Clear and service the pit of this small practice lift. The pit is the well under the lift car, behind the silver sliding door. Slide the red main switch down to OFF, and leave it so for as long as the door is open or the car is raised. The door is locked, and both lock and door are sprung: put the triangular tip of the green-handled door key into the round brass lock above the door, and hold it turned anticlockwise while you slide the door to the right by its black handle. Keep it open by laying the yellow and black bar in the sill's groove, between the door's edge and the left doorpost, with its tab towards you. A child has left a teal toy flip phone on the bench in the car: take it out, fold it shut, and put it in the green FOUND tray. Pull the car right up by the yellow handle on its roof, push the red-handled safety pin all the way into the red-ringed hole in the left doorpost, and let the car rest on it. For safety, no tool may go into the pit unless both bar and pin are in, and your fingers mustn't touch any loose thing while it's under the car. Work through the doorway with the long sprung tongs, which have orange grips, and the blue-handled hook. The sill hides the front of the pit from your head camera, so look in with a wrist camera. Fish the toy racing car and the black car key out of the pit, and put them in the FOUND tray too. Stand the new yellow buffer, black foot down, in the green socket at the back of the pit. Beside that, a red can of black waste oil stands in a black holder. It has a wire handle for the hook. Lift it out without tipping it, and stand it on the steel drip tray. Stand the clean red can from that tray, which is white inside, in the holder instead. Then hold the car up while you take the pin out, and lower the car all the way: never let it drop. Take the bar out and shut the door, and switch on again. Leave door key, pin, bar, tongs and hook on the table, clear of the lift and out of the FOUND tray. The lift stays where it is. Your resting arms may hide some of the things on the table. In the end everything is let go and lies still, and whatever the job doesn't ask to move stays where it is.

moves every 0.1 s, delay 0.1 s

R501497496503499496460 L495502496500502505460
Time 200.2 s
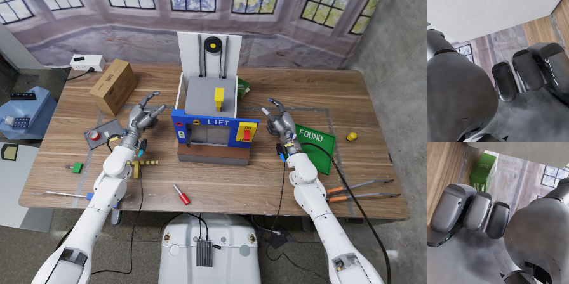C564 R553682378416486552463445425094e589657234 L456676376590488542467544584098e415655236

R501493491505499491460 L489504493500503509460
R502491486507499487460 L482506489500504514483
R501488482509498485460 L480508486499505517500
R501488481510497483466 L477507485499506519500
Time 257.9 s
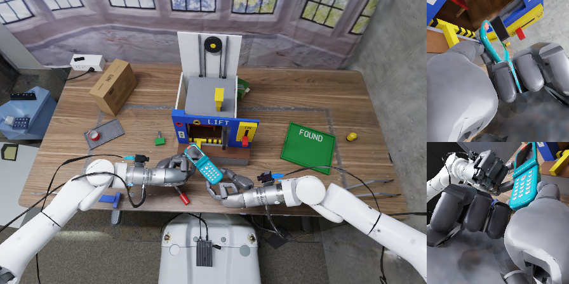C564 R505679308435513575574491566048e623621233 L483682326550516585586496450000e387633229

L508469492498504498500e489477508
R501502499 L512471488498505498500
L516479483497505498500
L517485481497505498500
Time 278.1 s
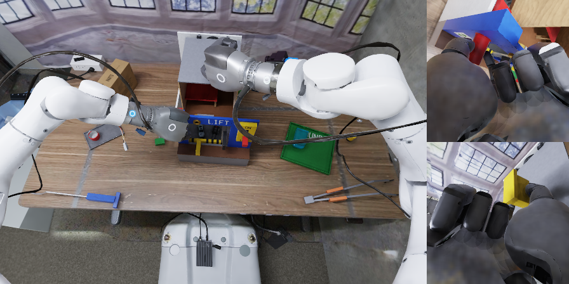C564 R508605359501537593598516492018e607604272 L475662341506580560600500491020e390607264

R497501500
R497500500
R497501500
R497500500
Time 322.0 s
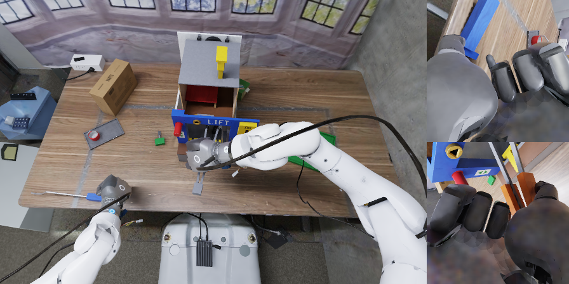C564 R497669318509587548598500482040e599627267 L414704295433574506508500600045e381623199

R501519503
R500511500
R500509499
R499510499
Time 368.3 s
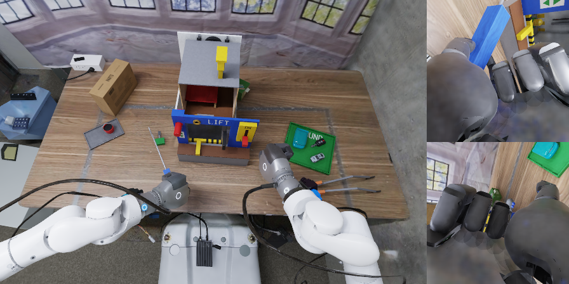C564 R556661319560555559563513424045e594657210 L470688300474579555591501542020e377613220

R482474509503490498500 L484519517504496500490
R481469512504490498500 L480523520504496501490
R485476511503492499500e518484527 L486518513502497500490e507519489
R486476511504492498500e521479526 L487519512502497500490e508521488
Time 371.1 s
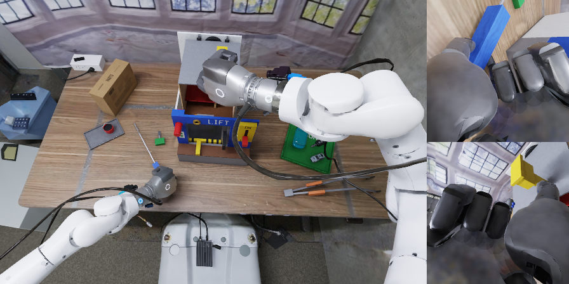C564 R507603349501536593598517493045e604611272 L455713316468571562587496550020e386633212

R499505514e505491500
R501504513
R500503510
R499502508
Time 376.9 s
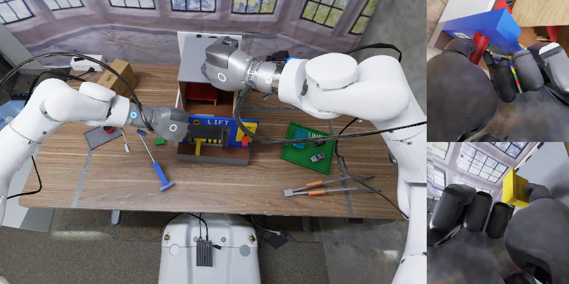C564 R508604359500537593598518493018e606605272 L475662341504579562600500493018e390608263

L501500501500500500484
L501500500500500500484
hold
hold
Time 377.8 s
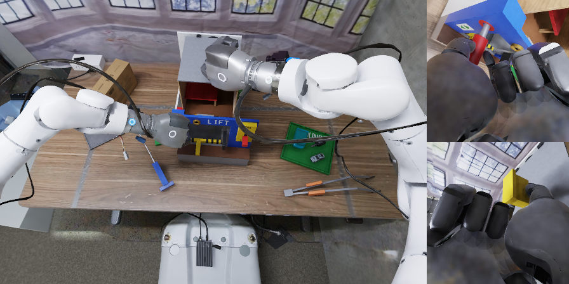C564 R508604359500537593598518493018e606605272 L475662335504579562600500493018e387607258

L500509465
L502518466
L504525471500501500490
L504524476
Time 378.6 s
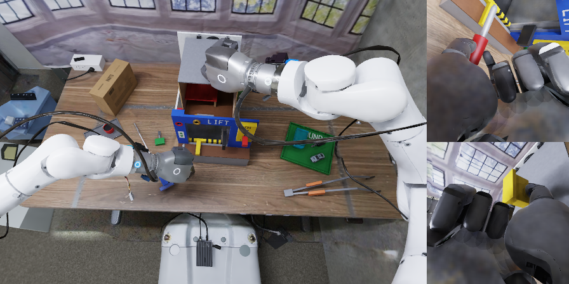C564 R508605359500537593598518493018e607606271 L478676315505578563600500493017e381609244

R499511500 L504521483e501513490
R499516500 L506526483500501500490e502516489
R499521500 L509532477
R499514500 L506519484
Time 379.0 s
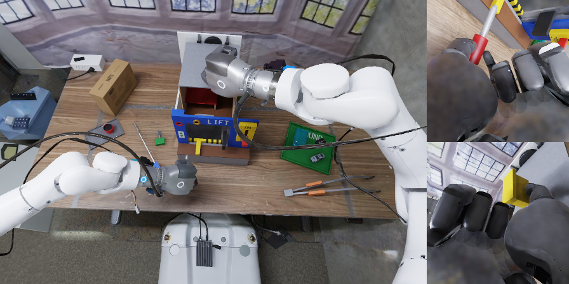C564 R508610359500537593598518493018e607609270 L480686309506578563600500491017e381613241

R499515500 L506521485499502500490
R499519500 L508528488
R499523500 L510533482498502500490
R499525500 L509535487498503500490
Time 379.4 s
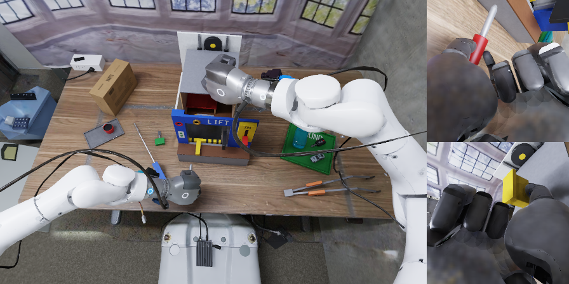C564 R508617359500537593598518493018e608612268 L483696304507577563599500489016e382618239

R499527499 L508536494498504500490e512527498
R499522499 L506529496498503500490e511523499
R498524499 L503525498
R498529499 L501525502499501500490
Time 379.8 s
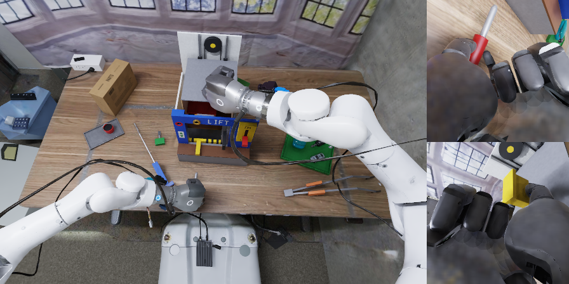C564 R508626359500537593598518493018e609617264 L486708302510578562599500485016e386627238

R498533499 L500521498
R498530499 L500513498
R498520499 L500506499
R498516499 L500503499
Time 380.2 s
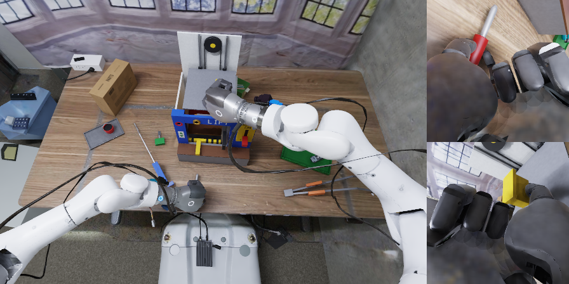C564 R508637359500537593598517493018e610621261 L486714303510578561599500484016e388630239

R498514499 L499502498
R498514499 L499502498
R498511499 L499502498
R498509499 L499502498
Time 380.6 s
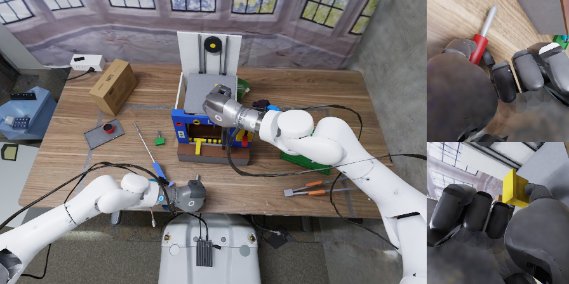C564 R508642359500537593598517493018e610623259 L487714303510578561599499484016e388630239

R498508499 L499502498
R498507499 L499502498
R498507499 L499502499
R498507499 L499501499
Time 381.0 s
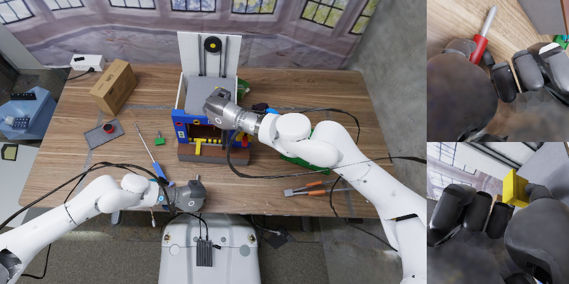C564 R508645359500537593598517493017e610624258 L487714303510578561599499484016e388630239

R498505499 L499501499
R498504499 L499501499
R498503499 L499501499
R498503498
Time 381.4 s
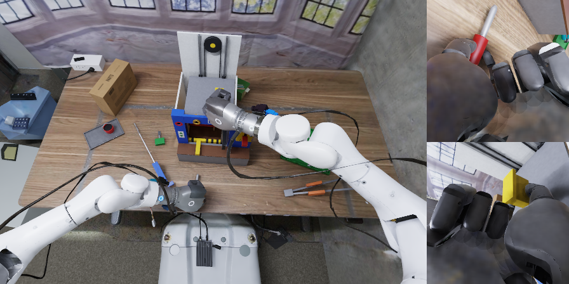C564 R508646359500537593598518493017e610625258 L487715303510578561599499484016e388630239

R498503498
R498504499
R498504499
R498503498
R498503498
R498504499
R498504499
R498503498
R498503498
R498504499
R498504499500500499520 L499501499500500500519
R498503498500499499520 L499501499500500500519
R498503498500499500514 L500501499500500500516
R502506499 L503496504
R502507499 L502495505
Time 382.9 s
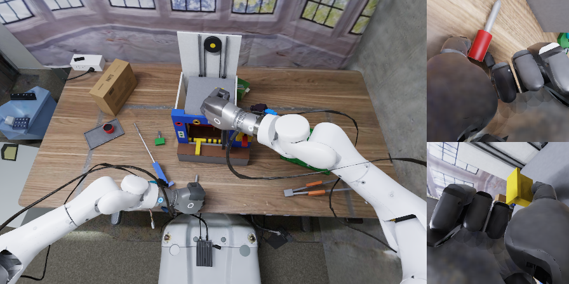C564 R506645359499536593598519494033e610625258 L486716301510579560599500484030e388630238

R502505499 L502496504
R502503499 L502497503
R500498486 L500486497
R498493473 L500474491
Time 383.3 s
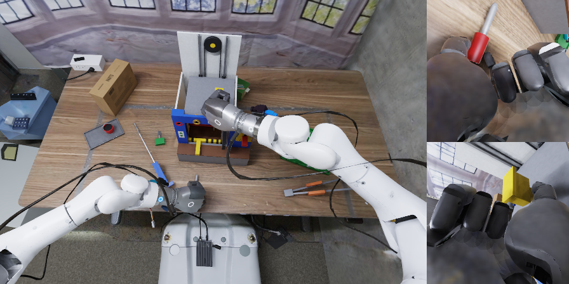C564 R507646358500537593598518493033e610625257 L486714302510579561599500484030e388630238

R497491465500499501500 L500467496502500500500
R498491464501499502500 L501466503503500499500
R499491463502498503500 L501464508503499499500
R499495476 L500478506
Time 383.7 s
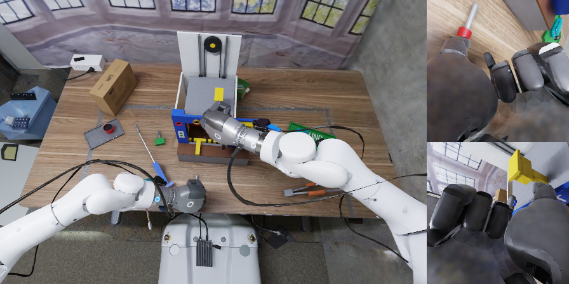C564 R506643345498536593598520494033e615624251 L487702301511578562599498484030e385624238

R500497477500499502500 L501480512503500500500
R500495470501499504500 L502476517502499499500
R500494463502498505500 L503469525503498499500
R501499475501499503500 L502480517
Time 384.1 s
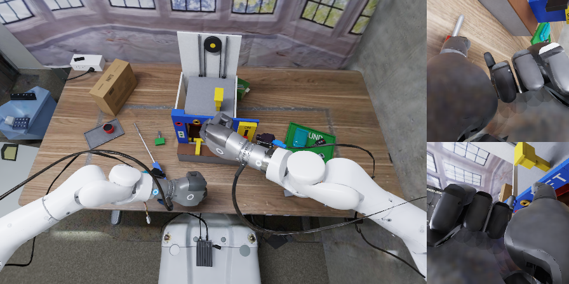C564 R506640334495534594597525496033e620621243 L488692305511576564599498485030e384622240

R503506478501499504500 L501490523502499500500
R506510475502499506500 L501495530501498501500
R508517470500499506500 L501494536501497501500
R510526474500500507500e508497461 L501500536501497501500
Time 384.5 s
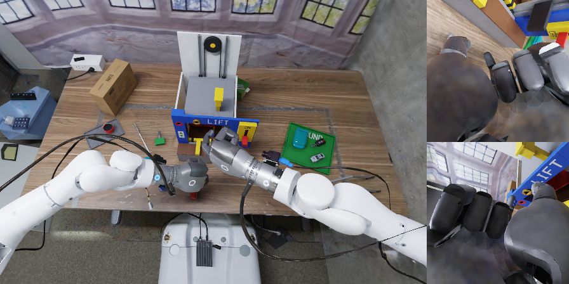C564 R508641325491530595595532499033e625617231 L489687316509574566599498487030e387623246

R513532480501500508500e503508460 L501506537500497501500
R516540481499501509500 L502509535499497501500
R512529487498502506500 L501506522
R509531493499502506500 L501509517
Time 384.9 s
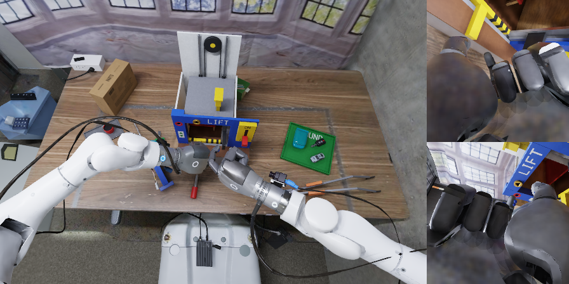C564 R512651318488526596591542500033e626618218 L489689330506574567600500492030e393627254

R507532499503501508500e485540471 L501515519500499500500
R508539499501502508500e481543470 L501515520
R506537507501503508500 L501512513
R501534515503502508500 L501510509
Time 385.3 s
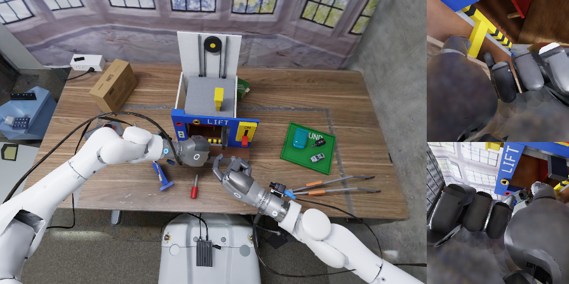C564 R515663317487521597586550501033e621630209 L489694337505574567600500493030e397628257

R498535519504502508500 L501510507
R499520513503502505500 L501507503
R499517516502502504500 L501503501
R497516520504501505500
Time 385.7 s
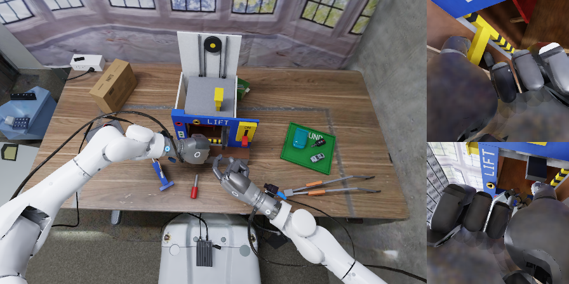C564 R514674323487515598582557502033e612644208 L489696340505574567600500493030e399629259

R497519521503502504500
R499510513
R499503512
R499500514
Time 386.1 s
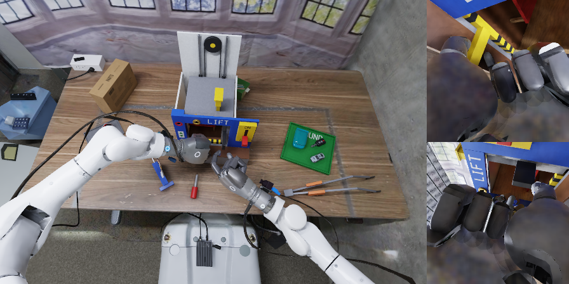C564 R514680329488512599580561502033e604650211 L490696340505574567600500493030e399629259

R500500515501500501500
R500500513
R500500509
R499498508
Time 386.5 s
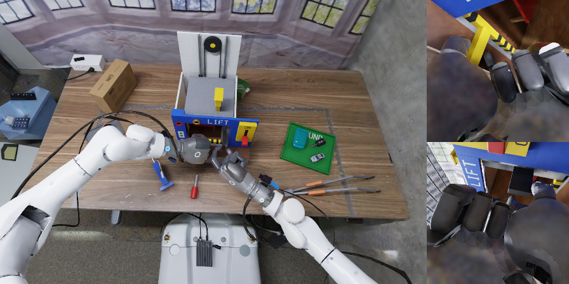C564 R514681334488511599579561503033e602652214 L490697340505574567600500493030e399629259

R499498508
R500498508
R500499508
R499499507
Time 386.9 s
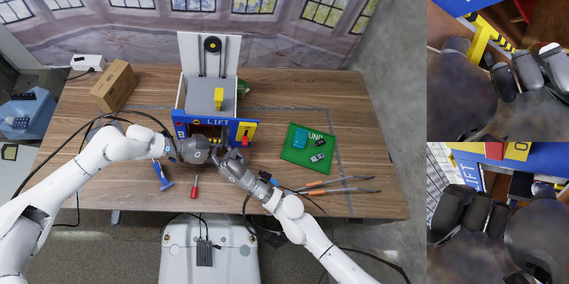C564 R513681336488511599579561503033e601653216 L490697340505574567600500493030e399629259

R499499504
R500499502
R500499501
hold
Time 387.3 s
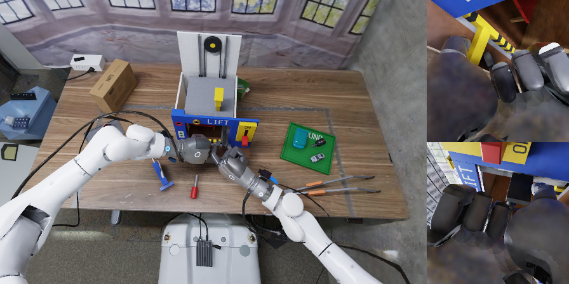C564 R513681338488511599579561503033e601653217 L490697340505574567600500493030e399629259

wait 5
R500499500500500501466 L500500500500500500468
R500500500500500501466 L500500500500500500468
R499499500500500500483 L500500500500500500487
R500499499500500500483 L500500500500500500487
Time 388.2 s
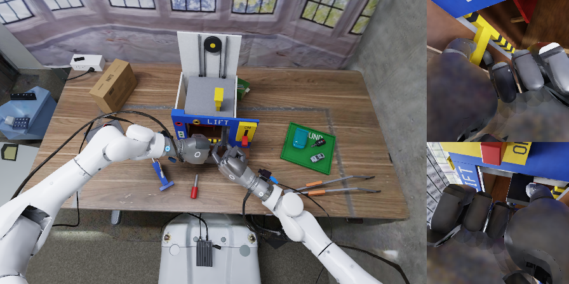C564 R513681338488511599579561503020e601653217 L490697340505574567600500493015e399629259

R500499499500500500483 L500500499500500500487
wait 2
R502499500
R504499500
R505499499
R506498499501501500490
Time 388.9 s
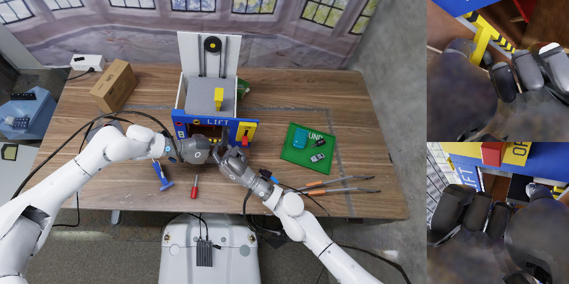C564 R514681338488512599579561502019e601653217 L490696340505574567600500493015e399629259

R504498500 L499496500
R502498500 L499492500
L499487495
L499485490
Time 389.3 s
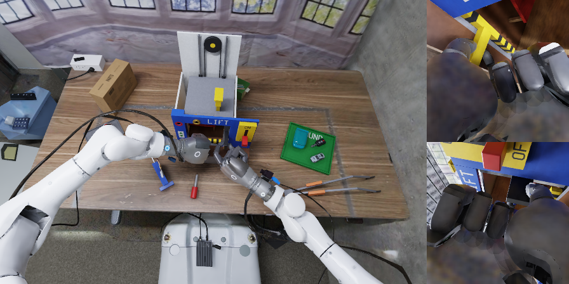C564 R515681338489511599579561502019e602653216 L490695339505574567600500493015e398629259

L497487487
L496490485
L497493486
L498495490
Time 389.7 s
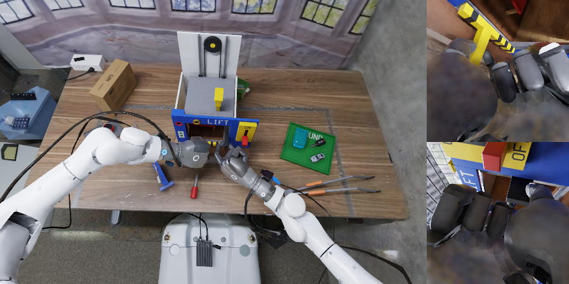C564 R515681338489511599579561502019e602653216 L489690333505574567600500493015e395627256

L498496492
L497497493
L498497494
L498497495
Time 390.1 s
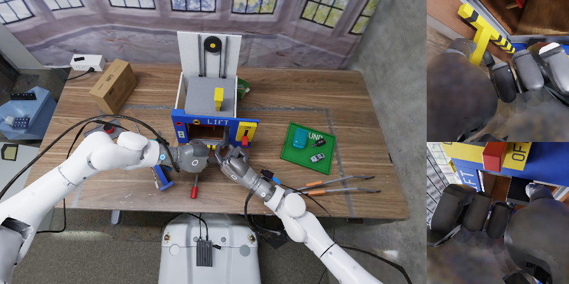C564 R516681338489511599579561502019e602653216 L488689329505574567600500493015e393626253

L498497495
L498498495
L499498498
hold
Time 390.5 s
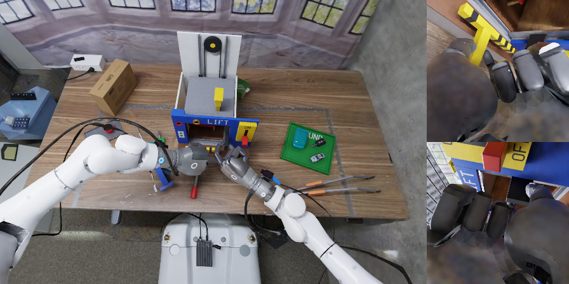C564 R516681338489511599579561502019e602653216 L488688327505574567600500493015e391626251

L499499502
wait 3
L487498496501495500490
L475496491501491499490
L468497486501489499490
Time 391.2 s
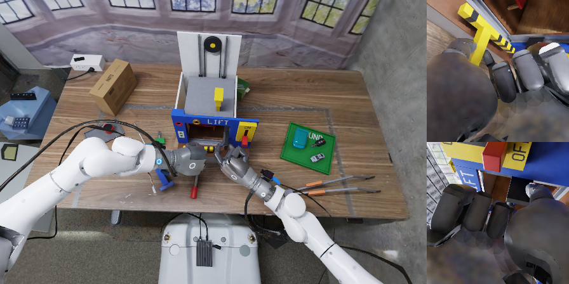C564 R516681338489511599579561502019e602653216 L485687326502574568600499497015e389624248

L466497485502488499490
L466497484501489499490
L466500484500489500490
L465502487501489501490
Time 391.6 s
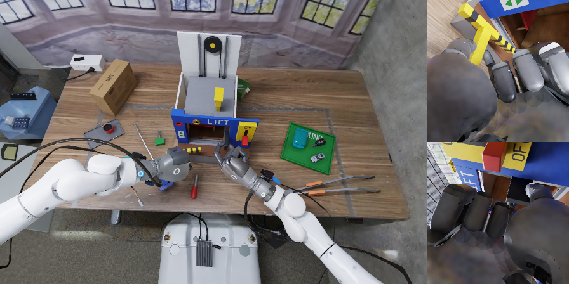C564 R516681338489511599579561502019e602653216 L471685322492572569599497514015e380614235

L465503486501489501490e490465474
R493499500 L465507486499489502490e495483471
R487499501 L466510488499490503490
R483499501 L464510491499490504490
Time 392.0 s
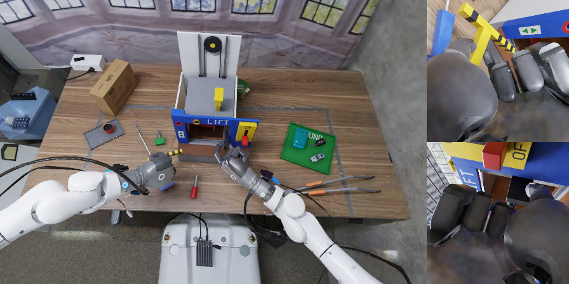C564 R515681338489511599579561502019e601653216 L458686317481571567595498530015e376604224

R488499501 L476507494499494503490e500509479
R484499501 L479510495500494502490e502525475
R477499501 L474513496501491501490
R473499501 L469517494500490502490
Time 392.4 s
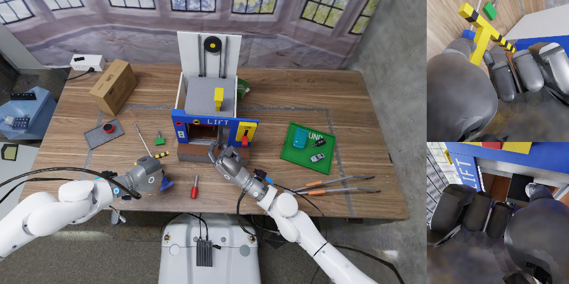C564 R509681338489511599579561502019e598655217 L447690315470570565592502539015e376608215

R482499501 L480512495499493502490e506524479
R481499501 L481514496501493501490e509529475
R476499501 L479517499504491499490
R471499501 L474524495503490499490
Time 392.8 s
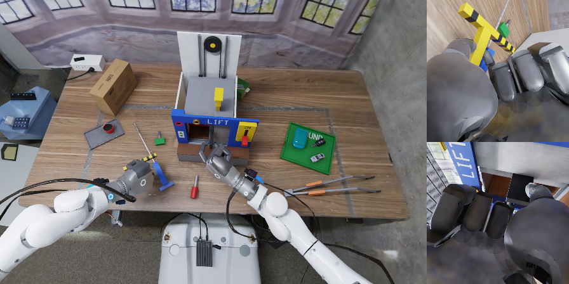C564 R501681339490511599579561502019e594657219 L436695315461568563587504550015e378616205

R481499501 L484518494501494500490
R481499501 L487520494501494499490
R478499501 L485521498503494499490
R477499501 L485525495502494499490
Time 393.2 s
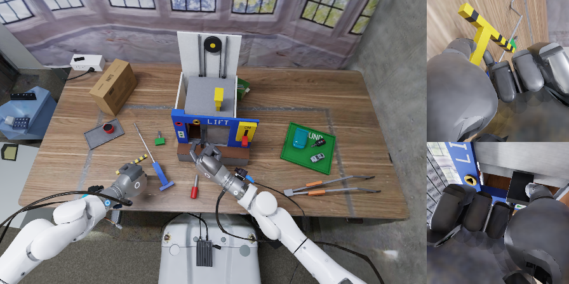C564 R494681339489511599579561502019e590659221 L429702314455565562581501558015e381621199

R482499500 L490520495501495500490
R485499500 L494516496500497500490
R486499500 L497514498500498499490
R487499500 L498512499
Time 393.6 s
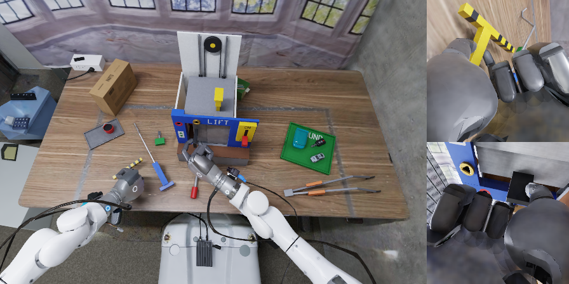C564 R488681340490511599579561502019e586661222 L424709313451563560578500563015e383625196

R489499500 L499510498501499500490
R490499500 L498508499
R491499500 L499507498
R491499500 L500507499
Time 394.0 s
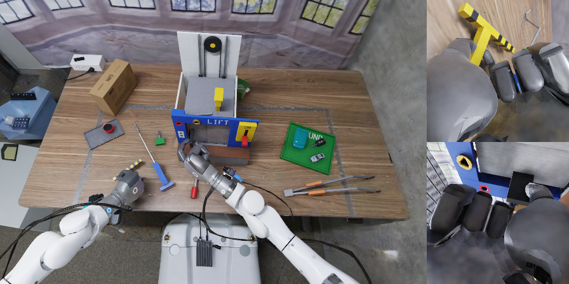C564 R485681340489511599579561502019e584661223 L423713313450563560577500564015e384627195

R490499500 L501508500
R490499500 L501507499
R493499500 L501504499
R496499499 L501501500
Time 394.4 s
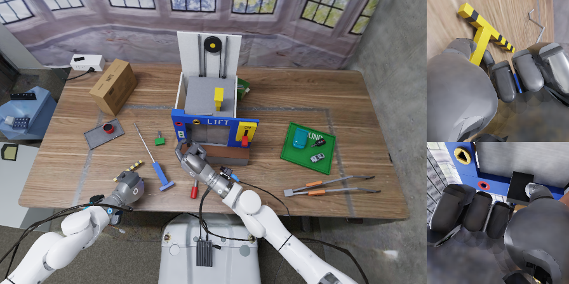C564 R483681340489511599579561502019e582662224 L423715313450563560577500564015e385628195

R497499499
R497499499
R497499499
R497499499
R497499499
R498499499
R498499499
R498499499
R498499500
R498499500
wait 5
R498499499500499500519 L500501500500499500523
R498499499500499500519 L500501500500499500523
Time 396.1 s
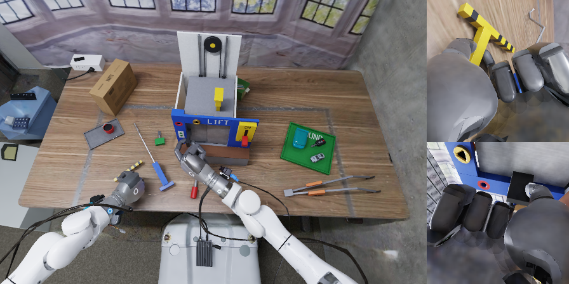C564 R482681340489511599579561502019e582662224 L423715313451563560577499564015e385628195

R498499500500499500514 L500500500500500500516
R501505501
R501506500
R501506500
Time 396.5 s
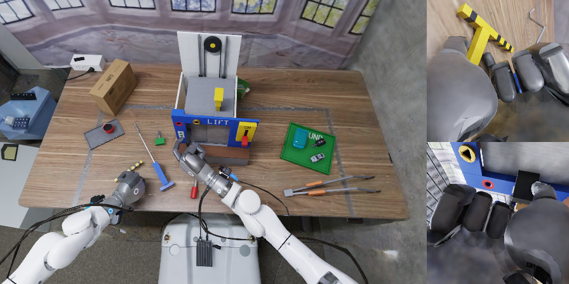C564 R482679340488510599578562503033e583662224 L424715313451563560577499564032e385628195

R501506500
R503505487 L507490491
R505503474 L515481482
R513506467499501498500 L518479480
R522510469499502496500 L515482482
R527511472499502496500 L513485484
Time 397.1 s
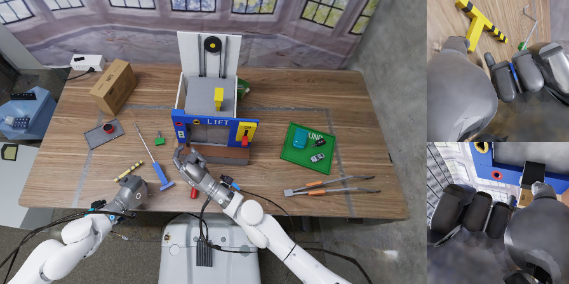C564 R483677330488509599579562504033e587661218 L428709307450563560577499564032e384624191

R531510476499503496500 L508492491
R534511479500503496500 L503497496
R536512479500502495500 L500500499
R528512486499502496500e522485489
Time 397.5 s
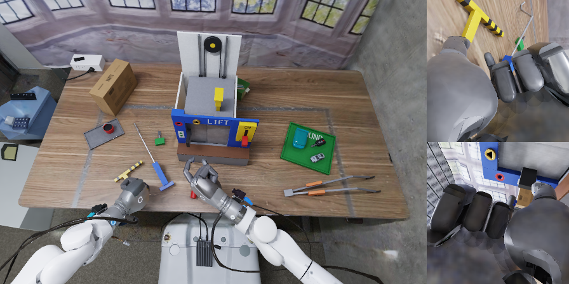C564 R493677320490508599581559503033e596656209 L431706304451563560577499564032e384622188

R530511493499503495500
R537509496500504495500
R539509498500504495500
R537510507499504494500
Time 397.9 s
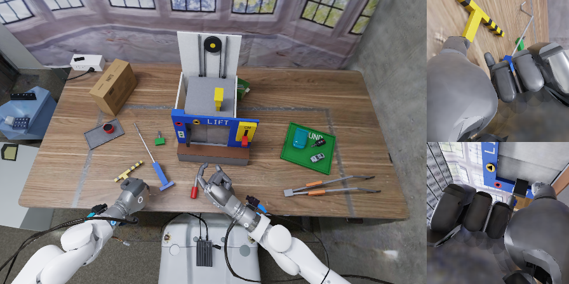C564 R505678316494507600583556501033e604650205 L431706304450563560577499564032e384622188

R534509514499504494500
R531507517500504495500
R527507514500504495500
R520508509500503496500
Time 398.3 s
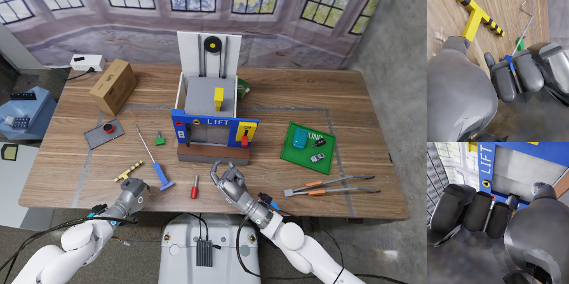C564 R515679320498507600585552498033e609646205 L431706304450563560577499564032e384622188

R517508508499502497500
R516508509499502497500
R516507509499502496500
R515507508499502497500
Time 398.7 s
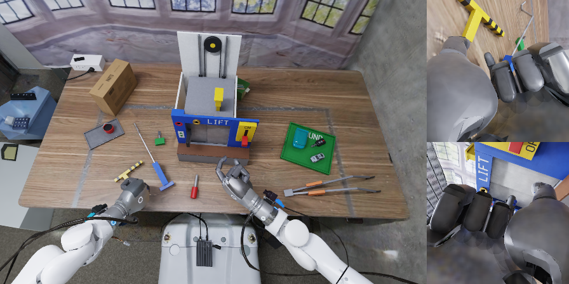C564 R519679323500507600587550497033e610645206 L431706304450563560577499564032e384622188

R514506508500502497500
R513506508500502497500
R513506508500502497500
R514506507499502497500
